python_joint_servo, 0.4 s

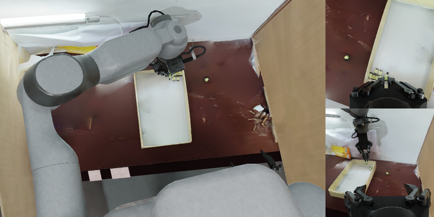R joints 9 -70 -146 140 6 29 10, 125 -219 222, 85 13 -51, 14 -99 -2, 89. L joints -26 -91 96 -69 -6 -14 55, 436 -80 70, -10 -3 -99, -15 99 -1, 9. Camera 123 16 1340, 16 -4 -99, -23 -97 0
right.servo_j([0.166, -1.230, -2.557, 2.451, 0.104, 0.498, 0.170])
right.gripper.move(0.089)
left.servo_j([-0.457, -1.597, 1.680, -1.208, -0.104, -0.248, 0.962])
left.gripper.move(0.009)

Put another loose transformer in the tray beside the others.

left.servo_j([-0.358, -1.593, 1.597, -1.124, 0.073, -0.434, 1.007])
left.gripper.move(0.004)
